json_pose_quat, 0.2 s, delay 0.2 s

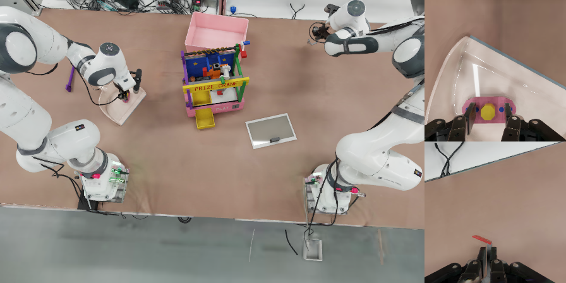R 774 -534 89, 43 -1 -90, -22 -97 -10, 7. L 388 492 35, 0 17 -99, -100 -2 0, 38. Camera -207 10 1090, 32 1 -95, 5 -100 1
{"right": {"position": [0.774, -0.534, 0.089], "rotation": [0.023, -0.969, 0.118, -0.217], "gripper": 0.007}, "left": {"position": [0.388, 0.492, 0.035], "rotation": [0.061, -0.712, 0.697, 0.060], "gripper": 0.038}}

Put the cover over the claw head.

{"right": {"rotation": [0.024, -0.968, 0.119, -0.218], "gripper": 0.000}, "left": {"position": [0.390, 0.492, 0.034], "rotation": [0.063, -0.714, 0.694, 0.063]}}
